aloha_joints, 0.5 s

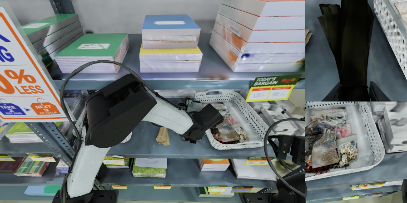R joints 17 5 35 -68 18 12, 134 -325 185, 81 -9 -58, -9 -100 2, 98. L joints -63 121 74 -7 -39 -42, 315 -79 57, 77 -13 -63, -15 -99 2, 28. Camera -99 77 550, 75 2 -67, 2 -100 -2
[-1.105, 2.104, 1.292, -0.118, -0.674, -0.727, 0.28, 0.289, 0.084, 0.614, -1.185, 0.322, 0.212, 1.00]

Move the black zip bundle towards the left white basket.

[-1.103, 1.846, 0.961, 0.050, -0.725, -0.654, 0.00, 0.289, 0.084, 0.614, -1.185, 0.322, 0.212, 1.00]
